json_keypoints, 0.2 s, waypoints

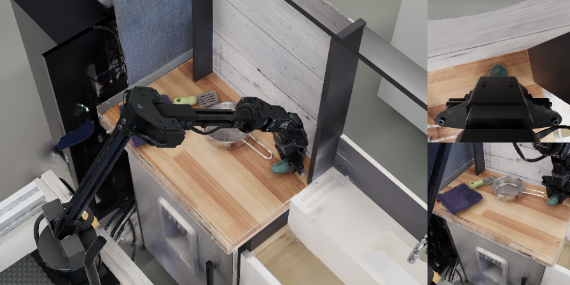R 426 -85 17, 21 -4 -98, -22 -98 -1, 22. Camera -195 -615 1212, 37 45 -81, 77 -64 -1
{"arm": {"points": [401.0, -79.9, 134.0, 430.8, -64.0, 16.9, 421.5, -105.2, 16.6]}}

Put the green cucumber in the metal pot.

{"arm": {"points": [402.7, -82.1, 147.5, 428.9, -76.8, 30.1, 424.5, -96.3, 30.0]}}
